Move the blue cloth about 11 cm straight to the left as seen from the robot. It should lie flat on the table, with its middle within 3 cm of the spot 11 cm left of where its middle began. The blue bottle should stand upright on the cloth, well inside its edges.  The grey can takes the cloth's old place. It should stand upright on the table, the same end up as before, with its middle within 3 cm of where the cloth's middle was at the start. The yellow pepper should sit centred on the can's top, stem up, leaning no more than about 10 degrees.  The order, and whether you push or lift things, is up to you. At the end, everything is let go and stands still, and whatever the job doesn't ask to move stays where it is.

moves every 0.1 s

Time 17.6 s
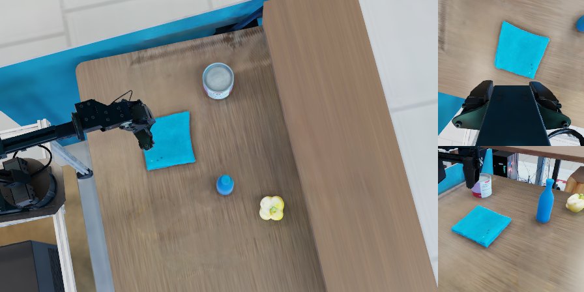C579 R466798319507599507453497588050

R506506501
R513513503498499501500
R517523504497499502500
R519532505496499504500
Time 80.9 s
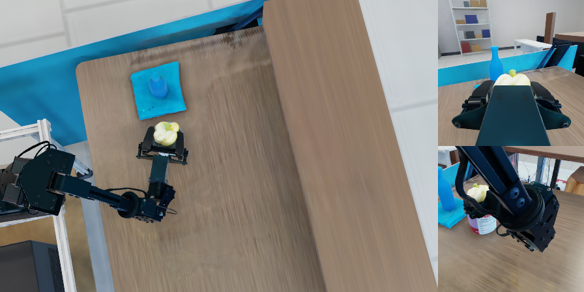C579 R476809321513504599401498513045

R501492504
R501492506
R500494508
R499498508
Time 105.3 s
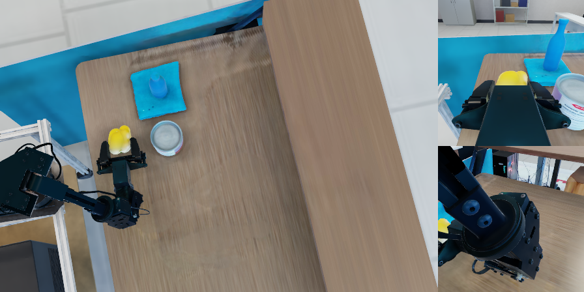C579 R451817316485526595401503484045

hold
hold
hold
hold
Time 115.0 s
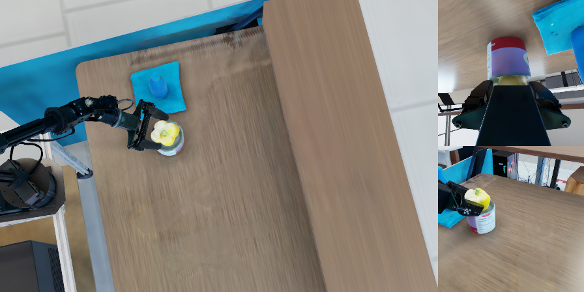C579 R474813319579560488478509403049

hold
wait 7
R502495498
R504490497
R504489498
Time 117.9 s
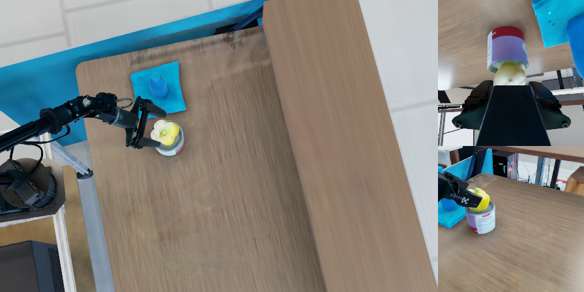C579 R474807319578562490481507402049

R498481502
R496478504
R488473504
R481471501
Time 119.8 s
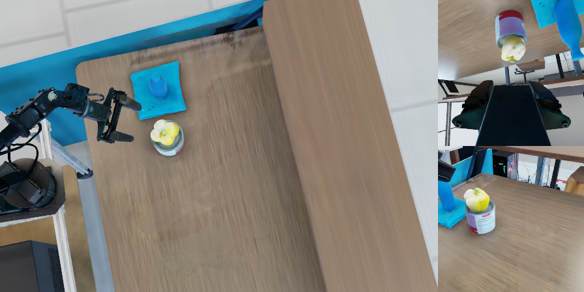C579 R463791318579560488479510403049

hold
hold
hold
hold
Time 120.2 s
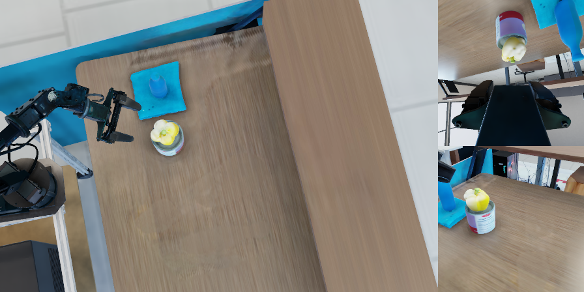C579 R463792318579560488479509403049

hold
hold
hold
hold
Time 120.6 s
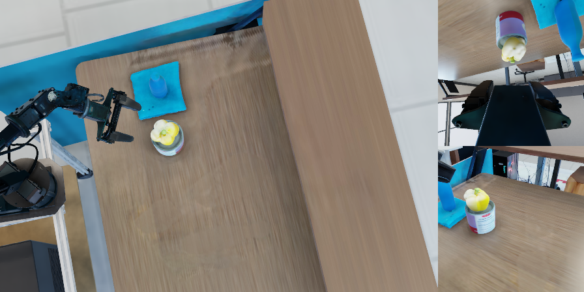C579 R463792318579560488479509403049

hold
hold
hold
hold
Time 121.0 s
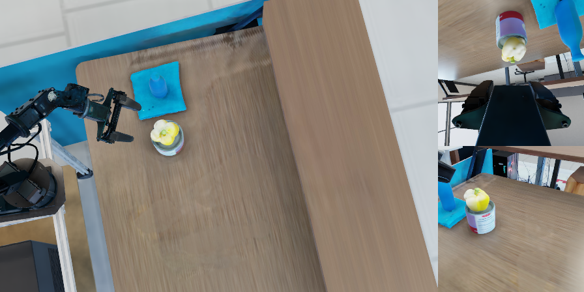C579 R463792318579560488479509403049

done
